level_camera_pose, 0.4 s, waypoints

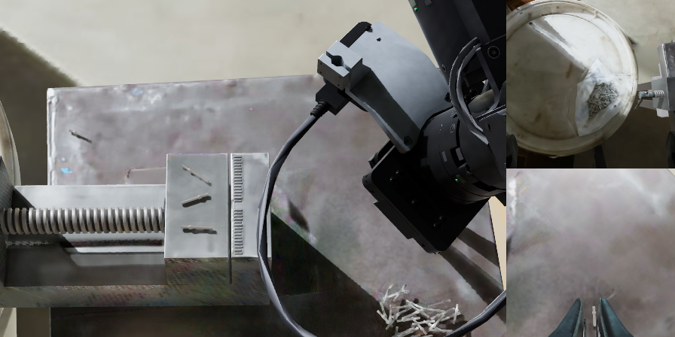R 99 693 355, -31 91 27, 65 0 76, 11. L -348 397 276, 2 87 49, 100 -1 -2, 98. Camera 707, 1 88 47, 100 -1 0
R525673339469591527565500576011 L413599319502587549600499498098

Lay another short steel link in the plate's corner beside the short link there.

R525674339470592527565499576000
